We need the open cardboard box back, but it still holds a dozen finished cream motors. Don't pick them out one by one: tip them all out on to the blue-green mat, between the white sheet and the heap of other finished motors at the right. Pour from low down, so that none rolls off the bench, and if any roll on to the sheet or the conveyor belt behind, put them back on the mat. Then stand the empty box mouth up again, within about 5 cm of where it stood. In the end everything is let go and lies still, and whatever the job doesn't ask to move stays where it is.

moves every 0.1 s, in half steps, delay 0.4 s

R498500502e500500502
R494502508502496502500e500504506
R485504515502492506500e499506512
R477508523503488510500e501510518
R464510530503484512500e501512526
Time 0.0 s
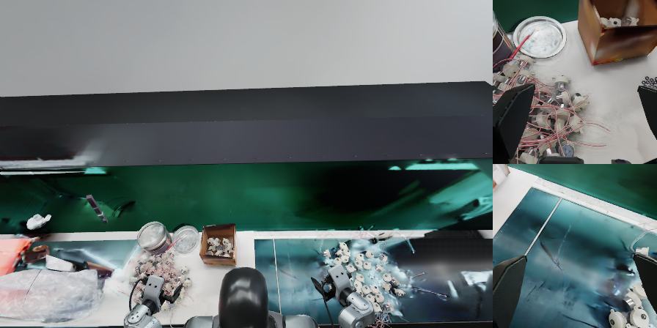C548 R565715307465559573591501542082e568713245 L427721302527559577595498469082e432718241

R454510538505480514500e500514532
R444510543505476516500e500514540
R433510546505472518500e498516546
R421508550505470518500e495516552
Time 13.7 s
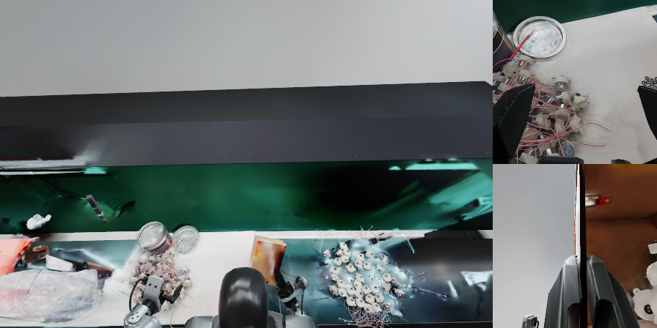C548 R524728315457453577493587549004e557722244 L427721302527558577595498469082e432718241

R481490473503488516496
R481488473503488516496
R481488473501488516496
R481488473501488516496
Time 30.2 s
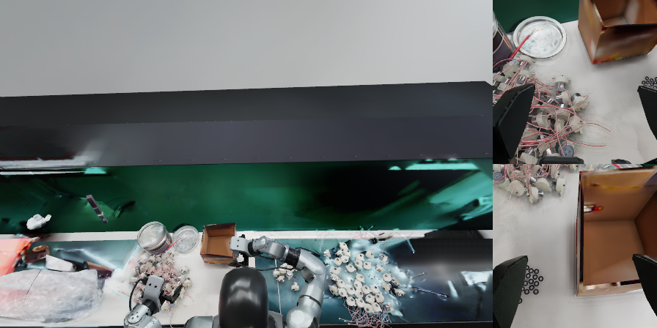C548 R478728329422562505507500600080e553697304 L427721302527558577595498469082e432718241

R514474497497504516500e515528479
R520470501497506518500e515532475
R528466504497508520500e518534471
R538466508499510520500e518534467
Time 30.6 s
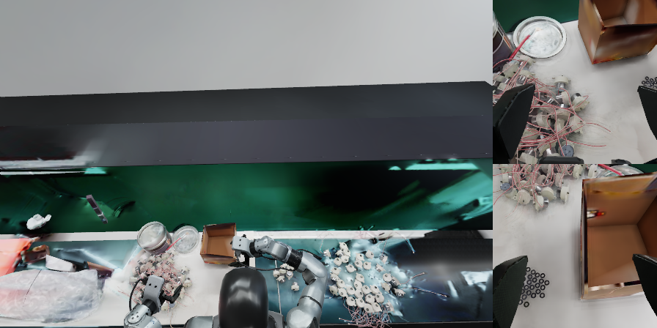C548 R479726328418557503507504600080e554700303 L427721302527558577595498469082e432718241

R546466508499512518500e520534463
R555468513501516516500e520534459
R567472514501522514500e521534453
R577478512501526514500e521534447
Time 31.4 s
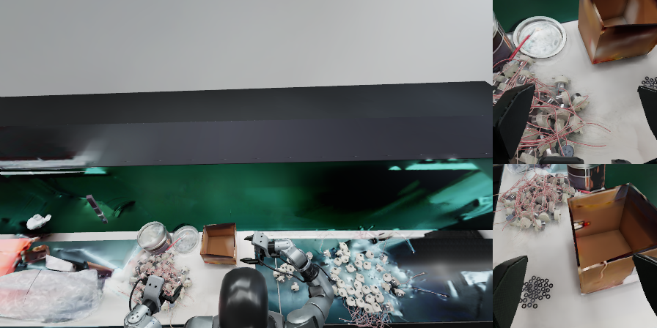C548 R494717330409540514521512597080e561711290 L427721302527558577595498469082e432718241

R613502490498538496500e516514433
R615506482498538492500e514510431
R614506474497540490500e512506431
R612506466495540488500e510502430
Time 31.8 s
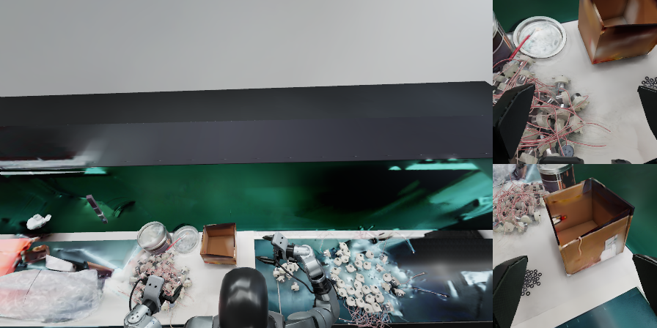C548 R511716331412536532539514591080e565716279 L427721302527558577595498469082e432718241

R606506460493540486500e508498432
R601506455493538484500e506494434
R593506451493536484500e503492436
R585504448493534482500e501488440
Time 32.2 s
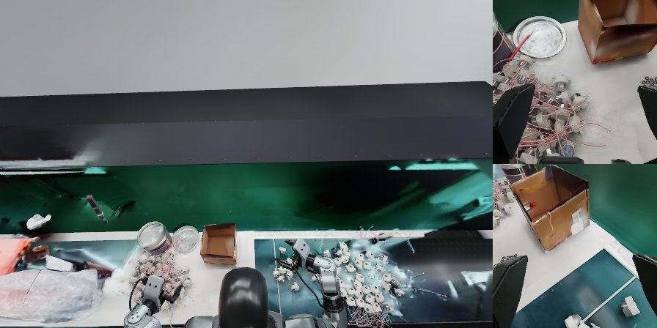C548 R532717328423540551559514579080e567718267 L427721302527558577595498469082e432718241

R577502448491532481500e501486446
R567498452491530483500e500486454
R557498455491526485500e500486458
R546500458491522485500e498486464
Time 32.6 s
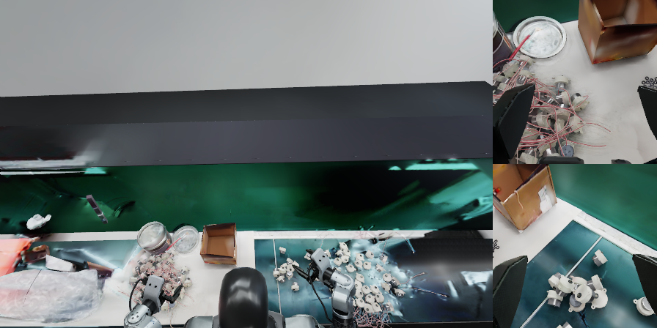C548 R549717320441548565577510563080e568716256 L427721302527558577595498469082e432718241

R538502464491518487500e498488468
R528502471493514490500e497490476
R517506481492510494500e499492482
R509508488494504498500e499496488
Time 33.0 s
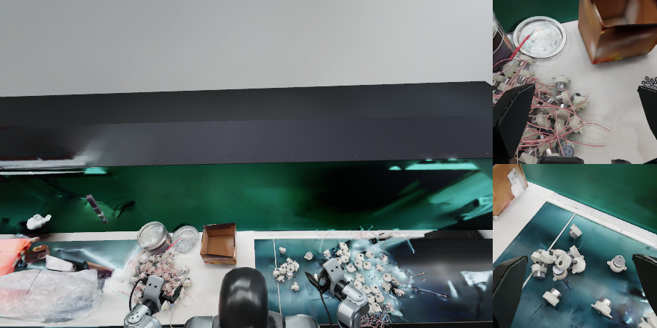C548 R560715312457555572587504549080e569714249 L427721302527558577595498469082e432718241

R504510492494502500500
R502512492494500500500
R502512492494500502500
R502512492494500502500
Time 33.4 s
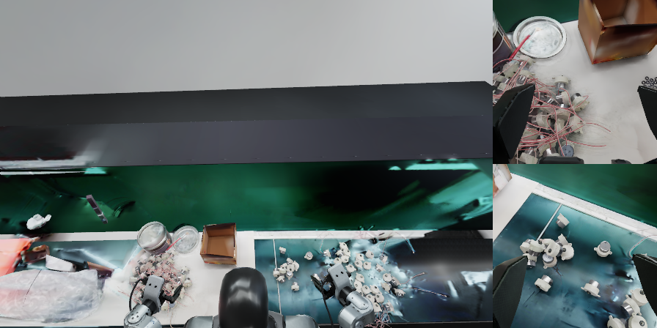C548 R564714309465557574590500543080e568713245 L427721302527558577595498469082e432718241

R500510496
R500508498
R500504498
hold
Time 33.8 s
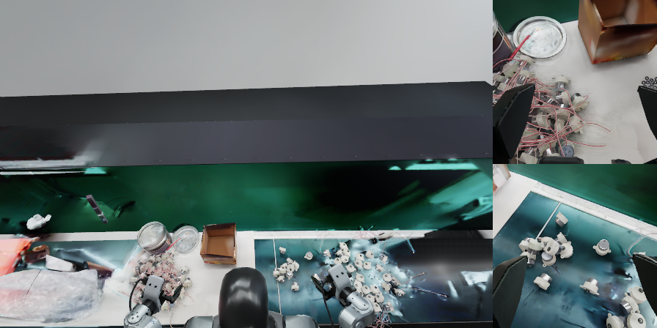C548 R565714308466558574590499543080e568713245 L427721302527558577595498469082e432718241

hold
hold
hold
hold
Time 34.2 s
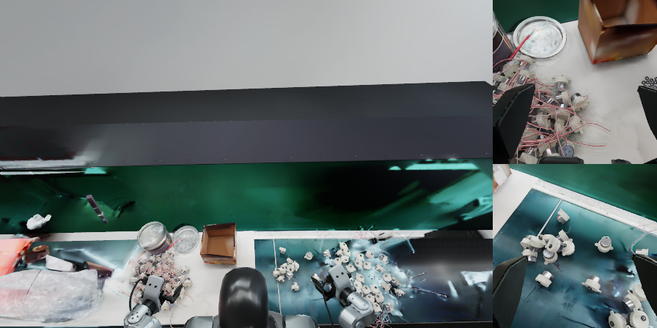C548 R565715308465559573590501543080e568713244 L427721302527558577595498469082e432718241

hold
hold
hold
hold
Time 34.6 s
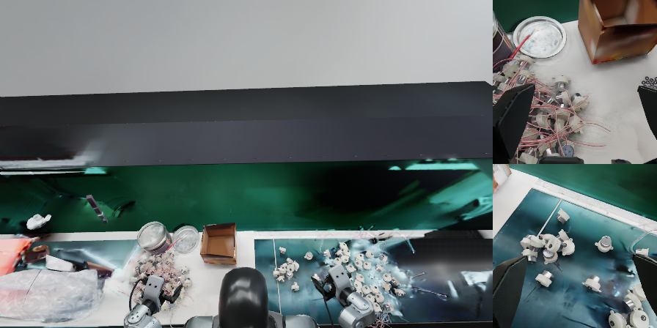C548 R565715308465559573590501543080e568713244 L427721302527558577595498469082e432718241

hold
hold
hold
hold
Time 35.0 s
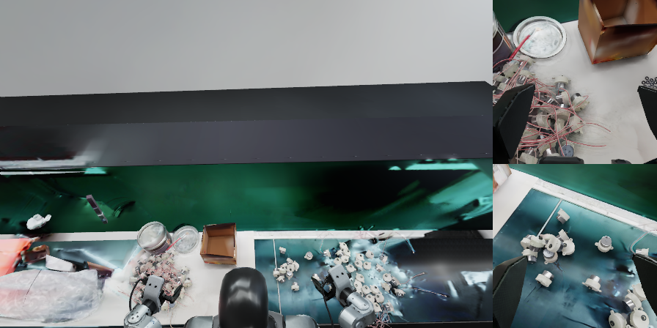C548 R565715308465559573590501543080e568713244 L427721302527558577595498469082e432718241

done
